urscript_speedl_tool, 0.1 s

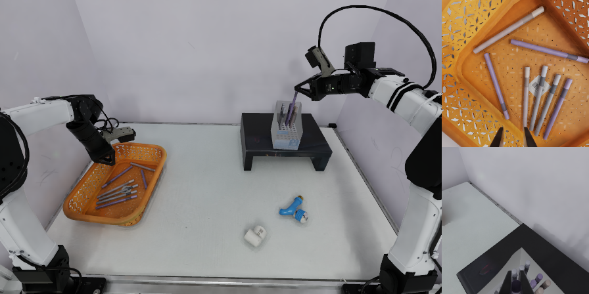R 264 338 690, -66 40 63, 69 0 73, 7. L -370 542 540, 12 98 18, 62 7 -78, 19. Camera 668, 1 66 75, 100 -1 0

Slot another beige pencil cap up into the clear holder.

speedl(in_tool([-0.049, 0.014, 0.010, -0.01, 0.00, 0.03]), a=5) # right
rq_move(255) # right
speedl(in_tool([0.001, -0.005, -0.006, -0.01, -0.02, 0.00]), a=5) # left
rq_move(209) # left
